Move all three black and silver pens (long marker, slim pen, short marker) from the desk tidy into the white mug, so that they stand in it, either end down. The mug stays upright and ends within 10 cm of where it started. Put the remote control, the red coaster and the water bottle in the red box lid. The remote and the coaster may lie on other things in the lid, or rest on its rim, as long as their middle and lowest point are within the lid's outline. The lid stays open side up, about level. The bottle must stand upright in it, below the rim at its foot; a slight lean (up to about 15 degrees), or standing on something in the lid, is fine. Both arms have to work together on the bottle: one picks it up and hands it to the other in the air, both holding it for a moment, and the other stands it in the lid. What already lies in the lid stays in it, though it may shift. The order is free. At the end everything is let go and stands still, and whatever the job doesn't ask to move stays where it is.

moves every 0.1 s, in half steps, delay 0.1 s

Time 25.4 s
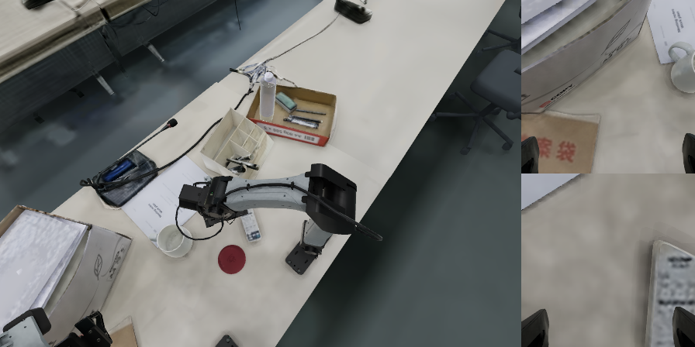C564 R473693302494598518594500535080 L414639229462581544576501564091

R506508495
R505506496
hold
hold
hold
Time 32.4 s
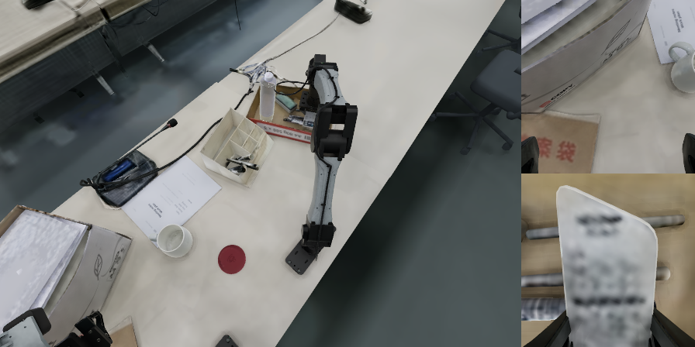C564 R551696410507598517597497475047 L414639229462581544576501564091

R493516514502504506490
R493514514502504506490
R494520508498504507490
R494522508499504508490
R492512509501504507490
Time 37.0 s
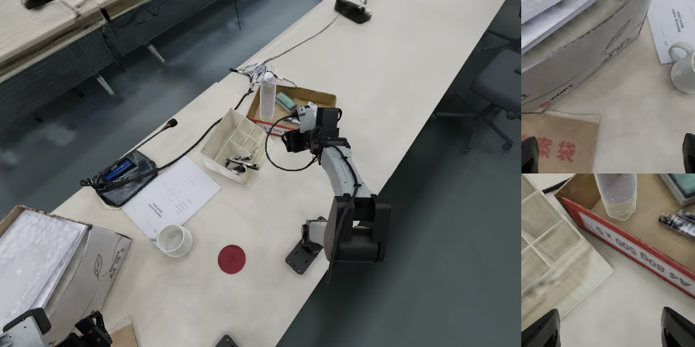C564 R524674363454565561587518546063 L414639229462581544576501564091

R436504410527456514492
R436506410529456513494
R437516409529456513488
R441522411527456514490
R456520435516468510495
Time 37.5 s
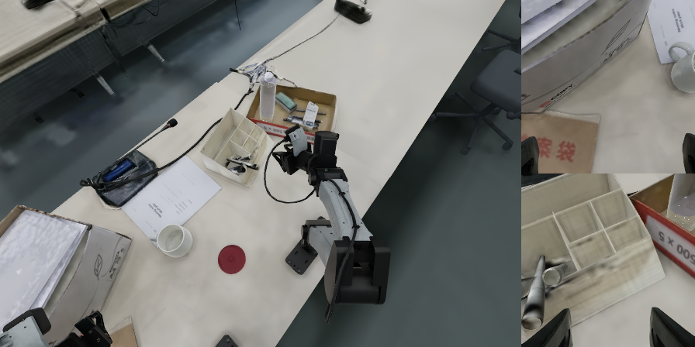C564 R514675347435548559572511569047 L414639229462581544576501564091

R457522442515470508490
R459522448518470509490
R461530444515472508495
R470526455508478506500
R473524471508480506500
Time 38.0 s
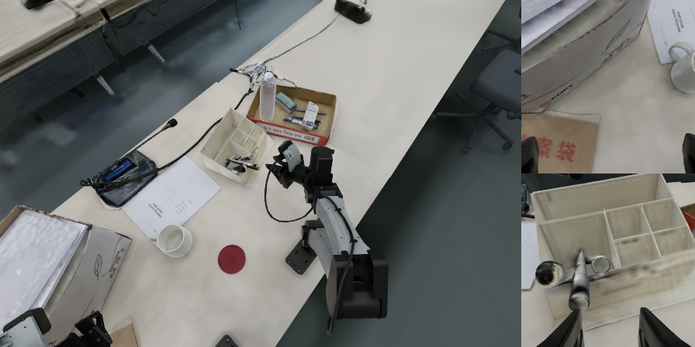C564 R508678339425539553560507580037 L414639229462581544576501564091

R475524482509482505500
R475532482504482505500
R478538480500484503500
R479532481500486503500
R482530481503488503500
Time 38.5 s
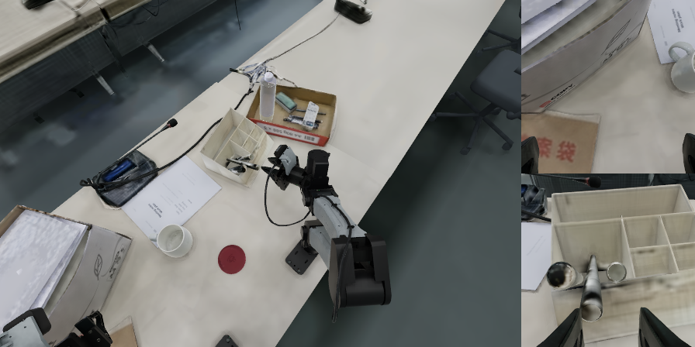C564 R505680340420532550553501584037 L414639229462581544576501564091

R482528481503488503500
R483528480500488503500
R488524479496490501500
R492518478496492501500
R493512480498494501500
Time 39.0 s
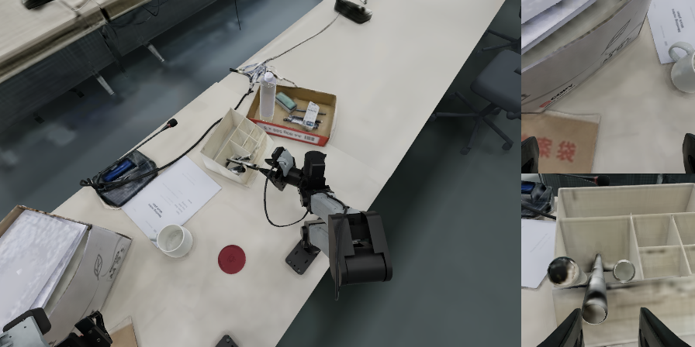C564 R503683340417530547549500587037 L414639229462581544576501564091

R493514480
R495514481
R495514481
R496508485
R496504493
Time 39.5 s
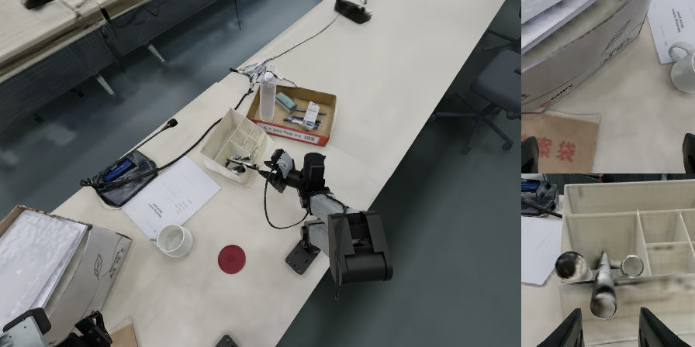C564 R502685338416531545548501588037 L414639229462581544576501564091

hold
hold
hold
hold
R487510513497504500500
R475520526496508498500
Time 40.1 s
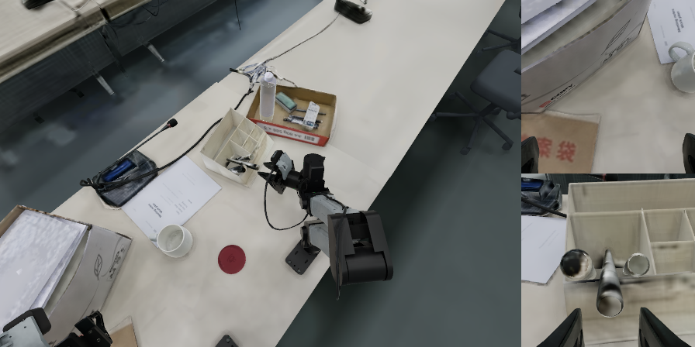C564 R501684337415528545546498589037 L414639229462581544576501564091

R463530528493506498500
R461534528490506498500
R478518524494508499500
R494506524494510499500
R502494524498510501500
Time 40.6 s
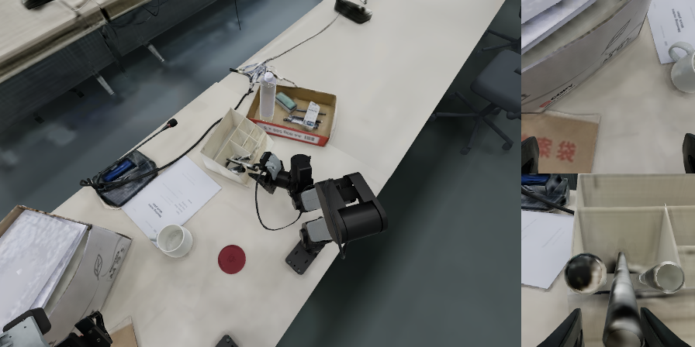C564 R494690339415531542544501590037 L414639229462581544576501564091

R502492522500508500500
R502492522500508500500
R501492520500506500500
R500492518501506502463
R500494513500504500463
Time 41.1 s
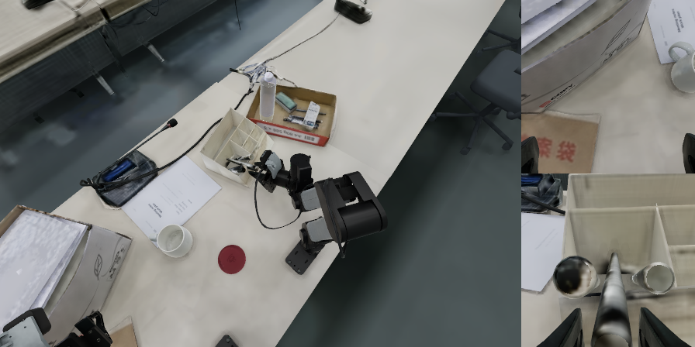C564 R494689341416531544547501589019 L414639229462581544576501564091

R499500506500502500482
R500498503500500500482
R500498503500500500482
R506464498
R515432493
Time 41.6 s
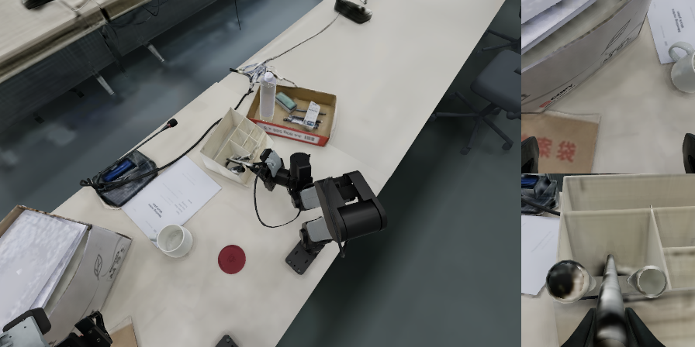C564 R494689341416533544547503588018 L414639229462581544576501564091

R524388488507500502490
R528354493517498504490
R524342488518494503490
R516348479518492500490
R488394461514486491490
